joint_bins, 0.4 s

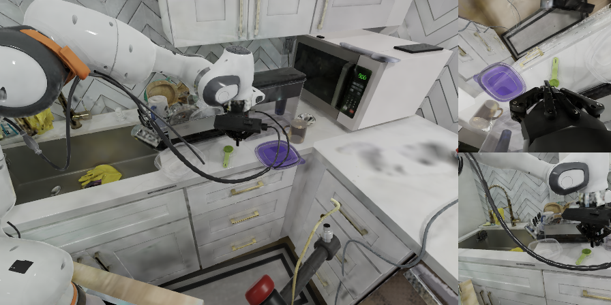R joints 7 21 -38 -103 22 125 -45, 596 -293 92, 14 1 -99, -7 100 0, 0. Camera -42 -430 588, 74 20 -64, 26 -97 -1

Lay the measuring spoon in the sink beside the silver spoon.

132 125 130 119 126 135 125 114
